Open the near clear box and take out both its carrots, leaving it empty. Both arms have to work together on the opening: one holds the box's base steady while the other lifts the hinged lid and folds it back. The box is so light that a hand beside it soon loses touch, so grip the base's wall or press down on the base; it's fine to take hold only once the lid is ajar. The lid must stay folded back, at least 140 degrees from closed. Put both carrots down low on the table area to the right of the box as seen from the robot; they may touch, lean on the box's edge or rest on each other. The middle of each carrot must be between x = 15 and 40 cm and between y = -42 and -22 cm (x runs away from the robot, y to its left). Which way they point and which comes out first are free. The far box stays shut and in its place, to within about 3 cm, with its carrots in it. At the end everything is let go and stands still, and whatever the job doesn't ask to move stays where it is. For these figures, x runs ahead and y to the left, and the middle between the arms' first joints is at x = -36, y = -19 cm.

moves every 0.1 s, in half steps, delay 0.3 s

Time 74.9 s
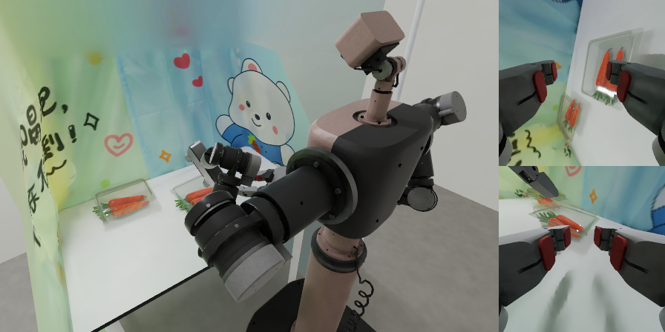C534 R490676471415537538536489593052e634638408 L449655468470563572554573459106e478641362

hold
hold
R500500500500500500507
hold
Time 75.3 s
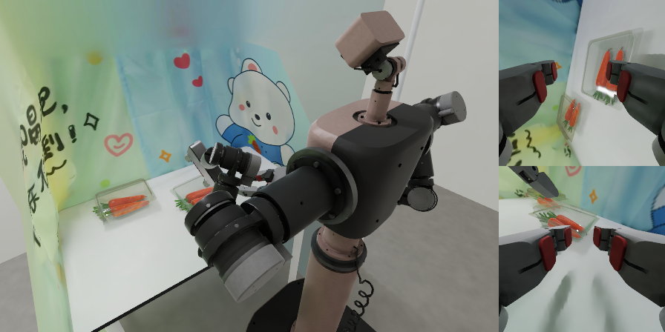C534 R490676471415537538536489593047e634638408 L449655468470563572554573459106e478641362

hold
hold
hold
R500500500500500500507
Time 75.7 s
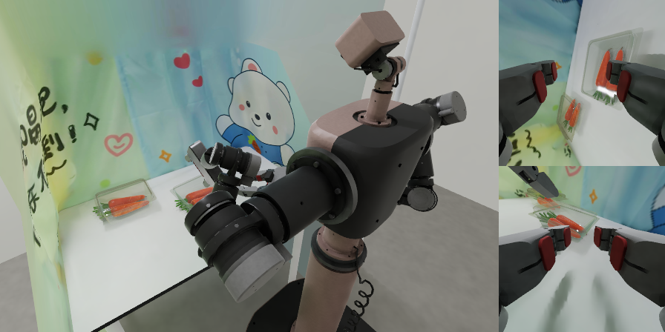C534 R490676471415537538536489593052e634638408 L449655468470563572554573459106e478641362

hold
hold
R500500500500500500507
hold
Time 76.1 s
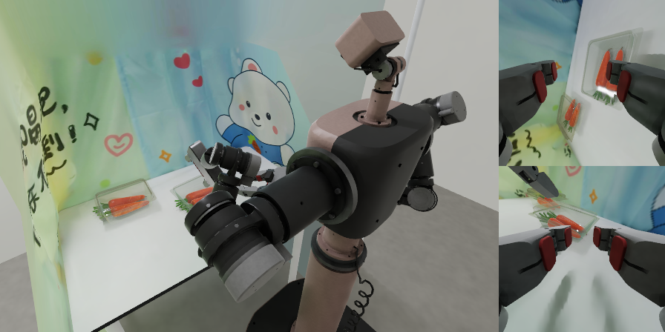C534 R490676471415537538536489593047e634638408 L449655468470563572554573459106e478641362

hold
hold
hold
R500500500500500500508
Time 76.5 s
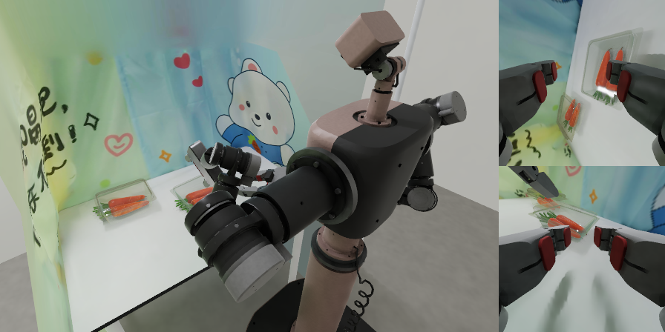C534 R490676471415537538536489593052e634638408 L449655468470563572554573459106e478641362

hold
hold
R500500500500500500505
hold
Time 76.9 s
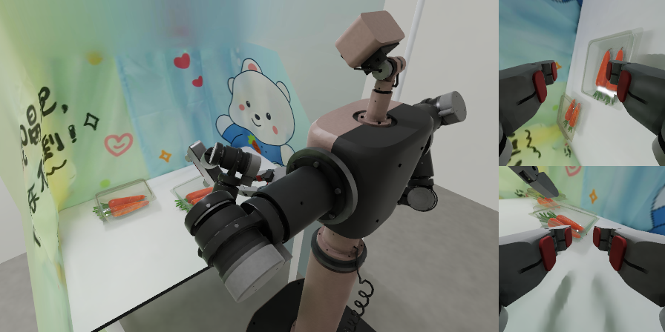C534 R490676471415537538536489593048e634638408 L449655468470563572554573459106e478641362

R500500500500500500505
hold
hold
R500500500500500500508
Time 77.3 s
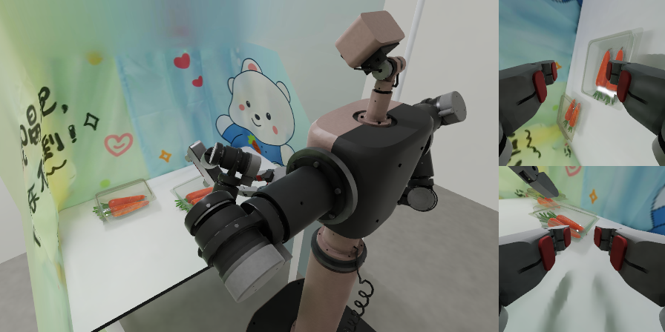C534 R490676471415537538536489593051e634638408 L449655468470563572554573459106e478641362

hold
hold
R500500500500500500508
hold
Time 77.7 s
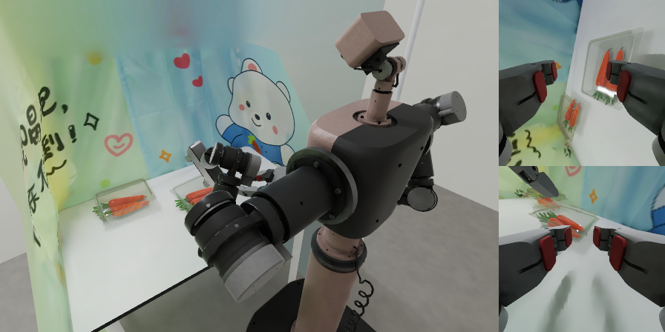C534 R490676471415537538536489593047e634638408 L449655468470563572554573459106e478641362

hold
hold
hold
R500500500500500500507
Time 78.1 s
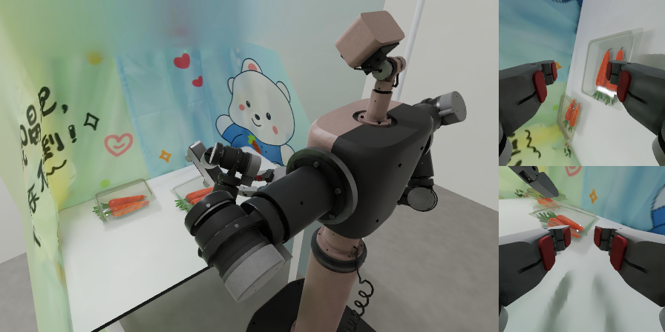C534 R490676471415537538536489593053e634638408 L449655468470563572554573459106e478641362

hold
hold
R500500500500500500505
hold
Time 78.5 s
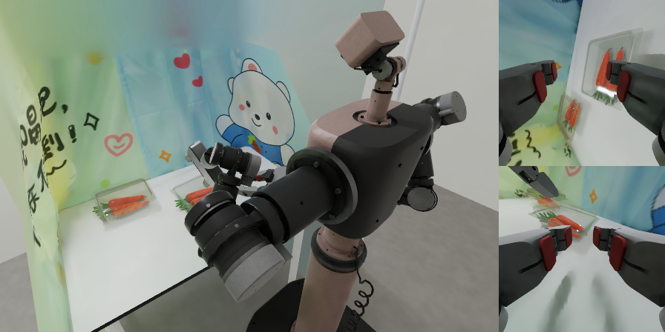C534 R490676471415537538536489593048e634638408 L449655468470563572554573459106e478641362

R500500500500500500505
hold
hold
R500500500500500500507
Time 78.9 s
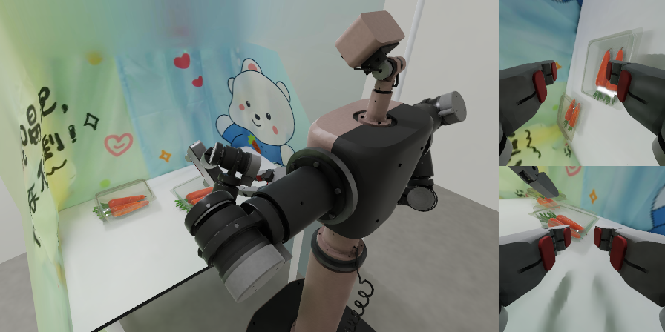C534 R490676471415537538536489593052e634638408 L449655468470563572554573459106e478641362

hold
hold
R500500500500500500506
hold
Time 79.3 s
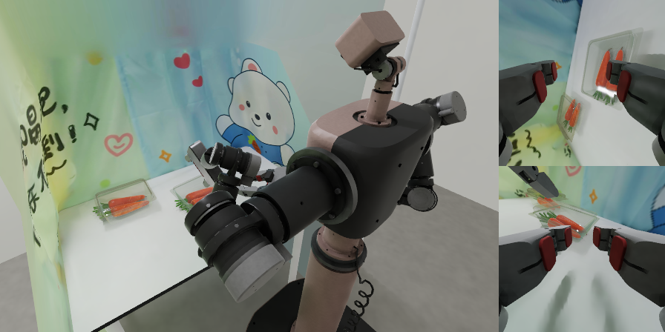C534 R490676471415537538536489593048e634638408 L449655468470563572554573459106e478641362

R500500500500500500505
hold
hold
R500500500500500500508
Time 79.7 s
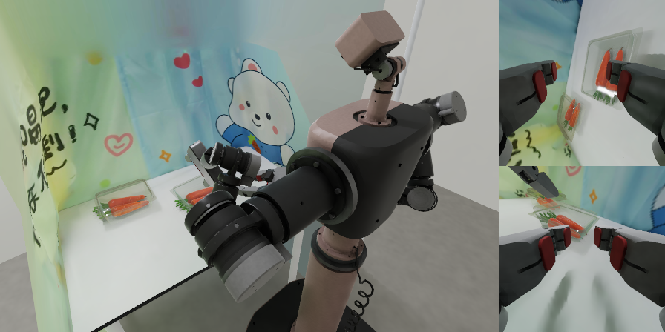C534 R490676471415537538536489593052e634638408 L449655468470563572554573459106e478641362

hold
hold
R500500500500500500505
hold
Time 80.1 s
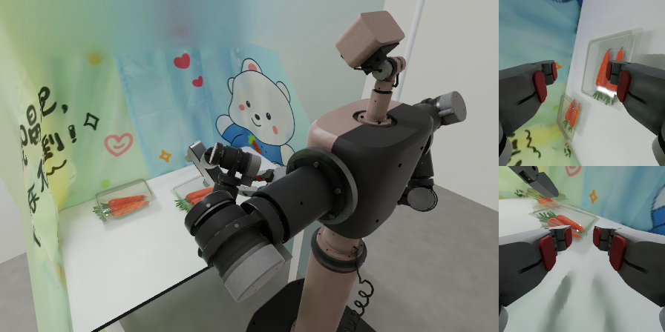C534 R490676471415537538536489593049e634638408 L449655468470563572554573459106e478641362

R500500500500500500506
hold
hold
R500500500500500500508
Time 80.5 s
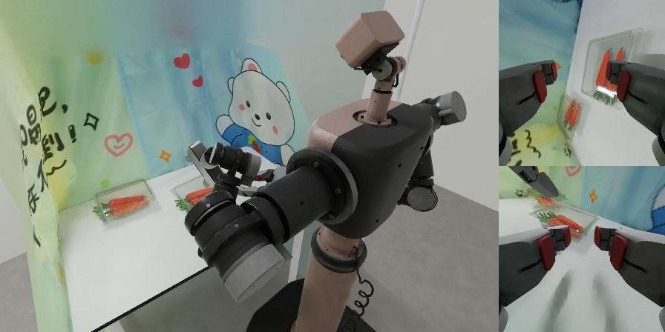C534 R490676471415537538536489593052e634638408 L449655468470563572554573459106e478641362

hold
hold
R500500500500500500505
hold
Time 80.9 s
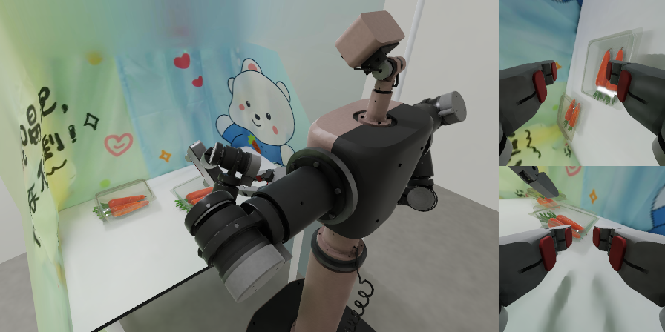C534 R490676471415537538536489593048e634638408 L449655468470563572554573459106e478641362

R500500500500500500506
hold
hold
R500500500500500500508
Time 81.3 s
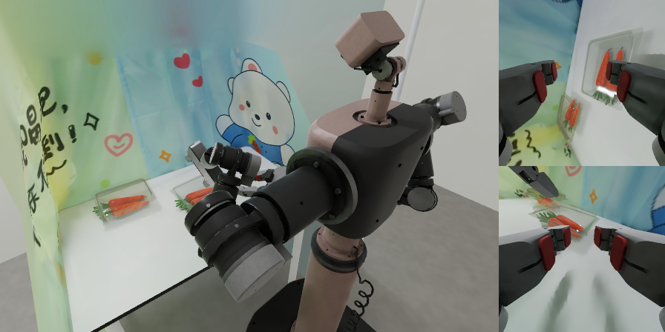C534 R490676471415537538536489593052e634638408 L449655468470563572554573459106e478641362

hold
hold
R500500500500500500506
hold
